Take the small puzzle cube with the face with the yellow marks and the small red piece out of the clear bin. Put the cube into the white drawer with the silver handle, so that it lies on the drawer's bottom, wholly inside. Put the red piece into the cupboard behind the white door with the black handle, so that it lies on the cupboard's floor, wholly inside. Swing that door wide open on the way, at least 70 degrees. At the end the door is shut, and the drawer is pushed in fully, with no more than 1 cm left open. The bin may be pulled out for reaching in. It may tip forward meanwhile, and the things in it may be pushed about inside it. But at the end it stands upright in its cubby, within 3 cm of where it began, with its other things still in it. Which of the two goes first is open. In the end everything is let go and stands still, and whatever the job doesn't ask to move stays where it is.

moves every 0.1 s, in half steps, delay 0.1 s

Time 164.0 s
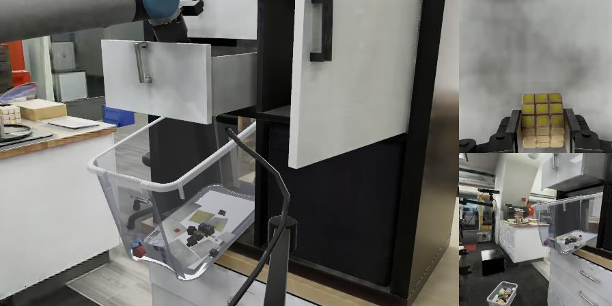C516 R474536540528588538580500440028

R499512506
R499512506
R499512506
R499512506
R499512506
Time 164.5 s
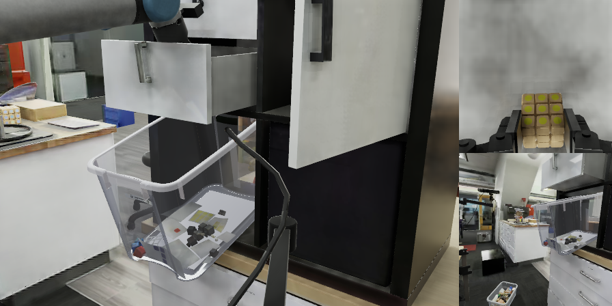C516 R474537540528588538580500440028

R499510506
R499508506
R497506505
R497506505
R497504505
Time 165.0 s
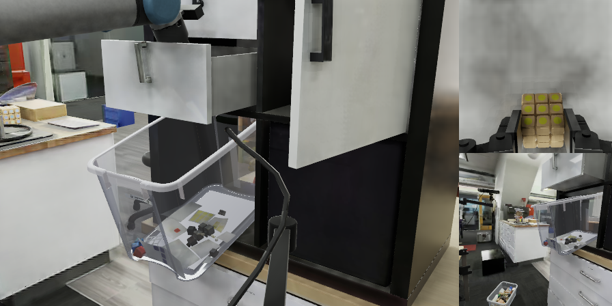C516 R475538540528588538580500440028

R498504504
hold
hold
hold
hold
R500498500499500502518
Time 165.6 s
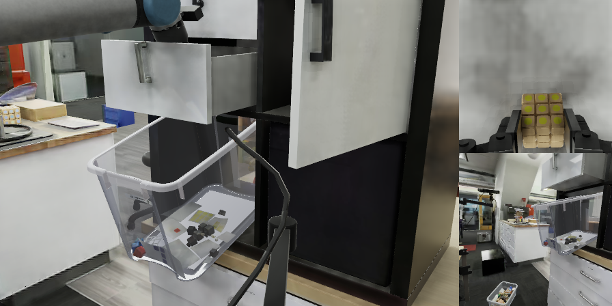C516 R474539541528588538580500440028

R500498500499500502518
R500498500500500500518
R500498500500500500518
R500496500500500500513
hold
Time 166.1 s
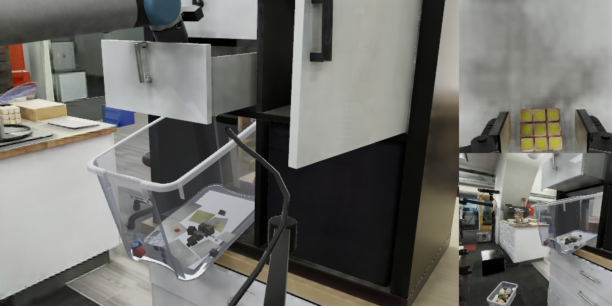C516 R474539541528588538580500440046

hold
hold
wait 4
R495484491501500498500
R490468484504500497500
R478436467508500493500
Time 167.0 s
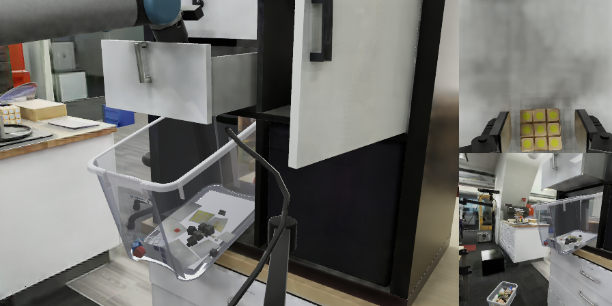C516 R474538541528588538580500440046

R467410453513500491500
R459392441517500488500
R455380435518500486500
R465404448514500489500
R474432461511500492500
